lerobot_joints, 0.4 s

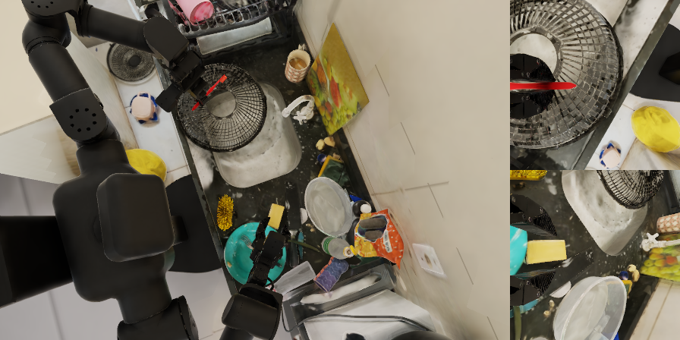R joints 7 -45 0 -152 -58 78 -5, 331 -129 124, 47 48 -74, 71 -71 0, 49. L joints -84 103 -101 -129 -23 -31 -68, 238 372 111, 0 -2 -100, -48 88 -1, 10. Camera 275 -78 1158, 5 14 -99, 94 -35 0
{"right_j1.pos": 6.9, "right_j2.pos": -44.5, "right_j3.pos": -0.1, "right_j4.pos": -151.8, "right_j5.pos": -57.8, "right_j6.pos": 78.5, "right_j7.pos": -4.8, "right_grip.pos": 46, "left_j1.pos": -83.8, "left_j2.pos": 102.8, "left_j3.pos": -100.8, "left_j4.pos": -129.1, "left_j5.pos": -23.4, "left_j6.pos": -31.4, "left_j7.pos": -68.1, "left_grip.pos": 9}

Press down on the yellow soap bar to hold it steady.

{"right_j1.pos": 6.6, "right_j2.pos": -48.2, "right_j3.pos": 1.0, "right_j4.pos": -150.6, "right_j5.pos": -63.7, "right_j6.pos": 74.9, "right_j7.pos": -9.5, "right_grip.pos": 48, "left_j1.pos": -78.4, "left_j2.pos": 103.4, "left_j3.pos": -98.5, "left_j4.pos": -125.6, "left_j5.pos": -27.1, "left_j6.pos": -33.0, "left_j7.pos": -63.3, "left_grip.pos": 0}
